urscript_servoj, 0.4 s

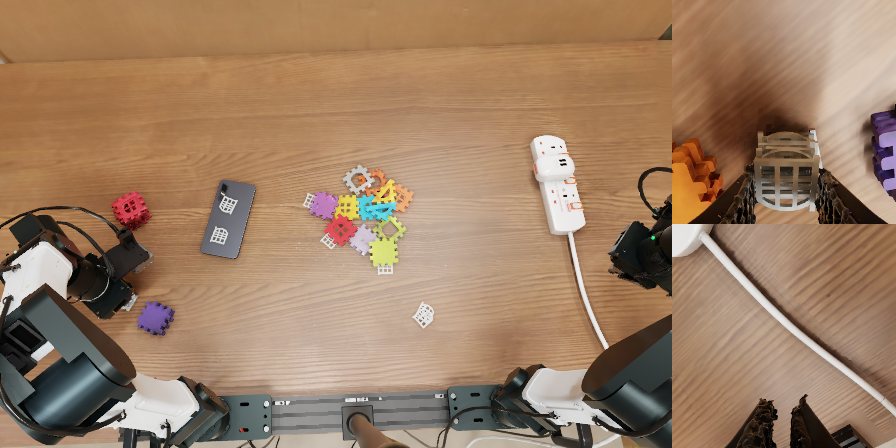R joints -42 90 71 -72 0 -1, 202 -427 144, -1 1 -100, -67 -75 0, 6. L joints 40 99 55 -45 0 82, 217 430 38, 0 0 -100, -67 -74 0, 27. Camera 33 32 908, 33 0 -94, -4 -100 -1
servoj([-0.7400, 1.5708, 1.2310, -1.2486, -0.0021, -0.0136]) # right
rq_move(238) # right
servoj([0.6986, 1.7349, 0.9606, -0.7931, 0.0014, 1.4271]) # left
rq_move(174) # left

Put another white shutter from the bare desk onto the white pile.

rq_move(240) # right
servoj([0.6987, 1.7338, 0.9605, -0.7931, -0.0029, 1.4272]) # left
rq_move(117) # left
